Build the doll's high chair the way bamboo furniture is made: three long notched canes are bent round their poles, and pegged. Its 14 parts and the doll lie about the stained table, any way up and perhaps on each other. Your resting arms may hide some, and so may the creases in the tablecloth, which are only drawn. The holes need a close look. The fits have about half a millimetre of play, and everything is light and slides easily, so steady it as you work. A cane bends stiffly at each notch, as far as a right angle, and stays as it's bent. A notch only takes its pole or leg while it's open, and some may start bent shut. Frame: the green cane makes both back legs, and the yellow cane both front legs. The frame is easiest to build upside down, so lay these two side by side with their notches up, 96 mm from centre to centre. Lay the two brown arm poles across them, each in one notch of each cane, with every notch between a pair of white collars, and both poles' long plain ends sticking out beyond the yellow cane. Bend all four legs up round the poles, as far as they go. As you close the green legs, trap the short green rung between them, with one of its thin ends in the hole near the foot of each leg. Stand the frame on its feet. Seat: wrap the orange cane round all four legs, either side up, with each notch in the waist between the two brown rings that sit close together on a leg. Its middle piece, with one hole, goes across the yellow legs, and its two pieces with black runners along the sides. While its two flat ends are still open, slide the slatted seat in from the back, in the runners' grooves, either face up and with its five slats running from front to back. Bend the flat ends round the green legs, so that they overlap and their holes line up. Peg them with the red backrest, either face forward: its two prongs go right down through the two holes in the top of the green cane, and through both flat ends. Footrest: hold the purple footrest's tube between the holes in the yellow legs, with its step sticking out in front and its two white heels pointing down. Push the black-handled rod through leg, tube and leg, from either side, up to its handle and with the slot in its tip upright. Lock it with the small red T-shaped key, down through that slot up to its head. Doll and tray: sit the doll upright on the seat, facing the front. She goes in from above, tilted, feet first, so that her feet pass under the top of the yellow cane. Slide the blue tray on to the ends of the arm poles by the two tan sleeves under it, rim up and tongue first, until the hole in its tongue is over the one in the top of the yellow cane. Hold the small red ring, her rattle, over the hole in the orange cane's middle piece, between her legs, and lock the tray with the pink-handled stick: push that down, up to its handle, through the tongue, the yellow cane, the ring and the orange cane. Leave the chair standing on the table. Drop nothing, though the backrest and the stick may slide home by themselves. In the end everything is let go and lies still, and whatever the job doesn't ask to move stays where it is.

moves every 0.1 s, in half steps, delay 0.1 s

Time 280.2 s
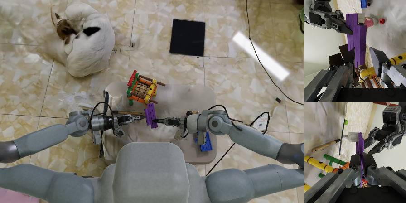C569 R499773334408534517463410478005e634707273 L487770340591535522462592510026e359696276

R500490466498506504496 L474486499
R503494438494514510496 L488492499
R504498420491522514496 L496498502
R508530466487528517496
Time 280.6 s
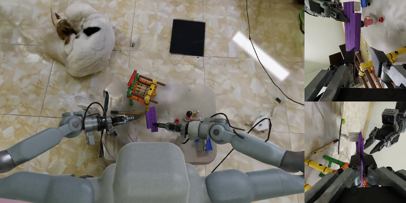C569 R500771325408529527466408483005e635707269 L484768339591535523463592510026e357697268

R511554525487530521496
R520580573489528515496
R521588591489524511496
R521584603491522512496
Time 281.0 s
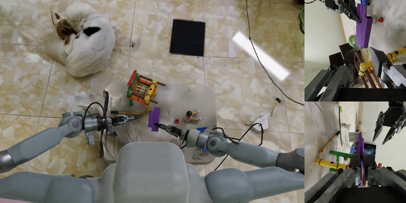C569 R502783337412519543477403496005e633713274 L484769339591535523463592510026e357697268

R521582605493522512496e472574549
R521580601494522510496e468578536
R523578597493524512496
R517556567496518510496
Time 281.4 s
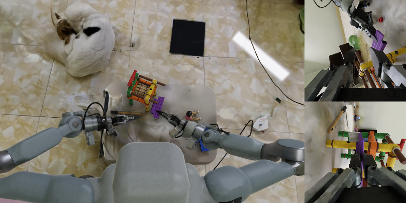C569 R505797358418512556487401503005e628726284 L484769339591535523462592510026e357697268

R512540537496512506496
R507520516498506502496
R504508506
hold
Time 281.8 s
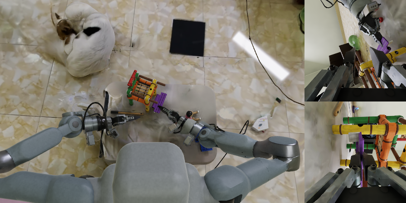C569 R506802362421512560489401505005e624731287 L484769339591535523462592510026e357697268

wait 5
R492500504498502500496
R482498509
R482494505
R486494503
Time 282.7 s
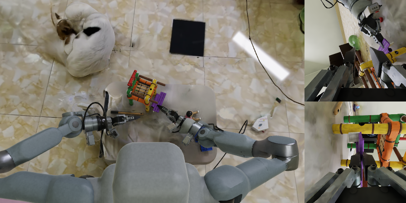C569 R504802363421512561489401506005e624732288 L484769339591535523462592510026e357697268

R488496507
R488494505
R490494507
R488496507
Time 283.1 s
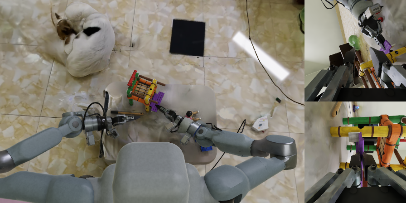C569 R503802364422513561489401507005e623733289 L484769339591535523462592510026e357697268

R490496507
R492496508
R488496507
R490494507
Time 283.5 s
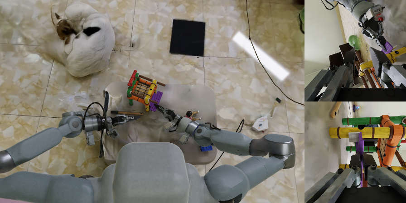C569 R500802365422513561489401507005e622734290 L484769339591535523462592510026e357697268

R496496506
R500496504
R498496502
R498496502
R498496502
R498496502
R498496502
R498496502
hold
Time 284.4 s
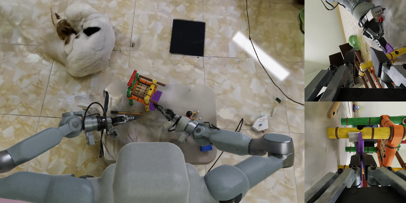C569 R500802365422512561489401506005e622734290 L484769339591535523462592510026e357697268

hold
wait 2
L496504502502504502500
L490510505506510506500
L475526517517524517500
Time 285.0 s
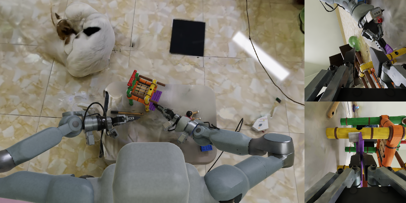C569 R500802365422512561489401506005e621734290 L483770339591536520461591513026e358696271

L465538526527536525500
L454544538530542532500
L450548540532544534500
L450546544534544532500
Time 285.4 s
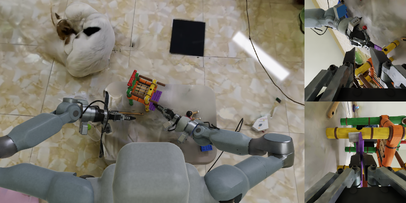C569 R500802365422512561489401506005e621734290 L476779343584554501452575546026e361692283

L450548540532546532500
L452548540532546534500
L452546540534544534500
L452546536532546532500
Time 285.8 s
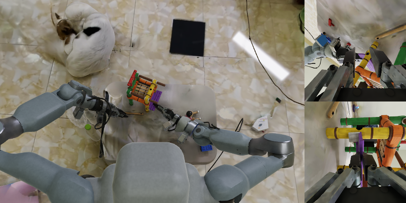C569 R500802365422512561489401506005e621734290 L466790349566574490459547578026e368686296

L454546532530546532500
L454548534532546534500
L454548532532546534500
L457546528530544532500
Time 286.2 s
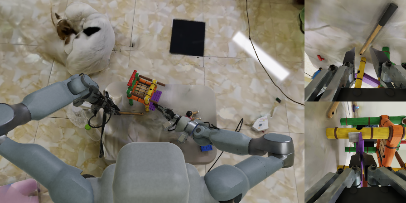C569 R500802365422512561489401506005e621734290 L456801355542590491483518597026e375681306

L457544526531544530500
L471532515521532521500e517494519
L482522505511520515500e509502512
L492512502504510506500
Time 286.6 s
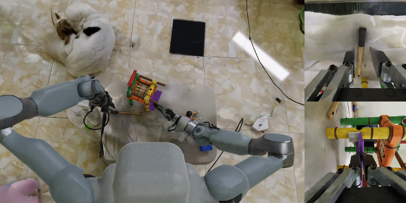C569 R500802365422512561489401506005e621734290 L449808360524597499506500600026e380678311

L502504498
hold
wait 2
L502512500500498500495
L504522500500498500495
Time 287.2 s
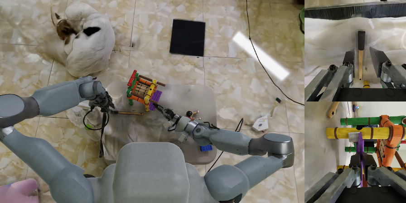C569 R500802365422512561489401506005e621734290 L449809360524597499507499600025e380678312

L504526498
L504520498
L504510500
L504508500
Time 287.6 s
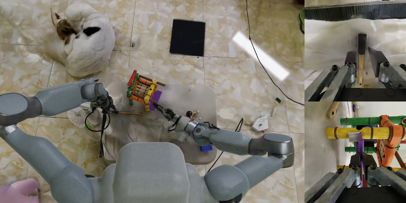C569 R500802365422512561489401506005e621734290 L450813359524597499506500600021e381680314

L504512500
L504514498
L504514500
L504510502
